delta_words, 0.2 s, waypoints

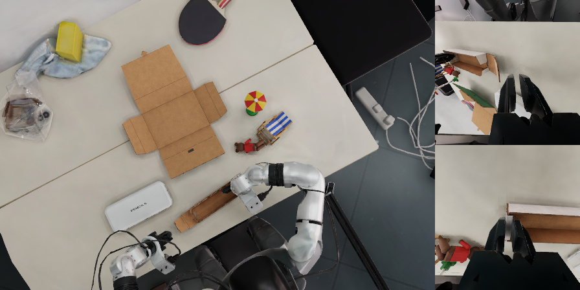R 70 1332 52, 1 100 0, -83 0 -56, 9. L -154 1315 -99, 40 87 27, -71 48 -51, 9. Camera 1354, 0 99 14, 100 0 0

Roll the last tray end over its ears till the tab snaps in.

R right 0 tipaway 0 close 4 L right 4 down 18 away 5 tipaway 4 tipright 4 close 1
